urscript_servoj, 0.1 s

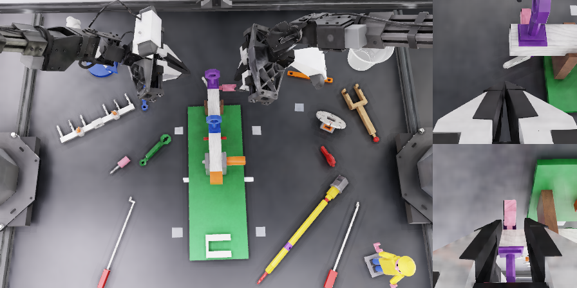R joints -33 16 22 29 32 124, 194 -44 74, -2 48 -88, -100 -3 1, 19. L joints 43 16 38 -105 35 134, 218 69 68, 2 -82 -58, -100 -3 1, 0. Camera -156 -7 800, 29 1 -96, -1 -100 -1
servoj([-0.5689, 0.2713, 0.3819, 0.5118, 0.5605, 2.1605]) # right
rq_move(176) # right
servoj([0.7418, 0.2731, 0.6602, -1.8281, 0.6027, 2.3402]) # left
rq_move(255) # left

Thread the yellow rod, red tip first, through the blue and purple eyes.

servoj([-0.5722, 0.2544, 0.3903, 0.5088, 0.5586, 2.1703]) # right
rq_move(173) # right
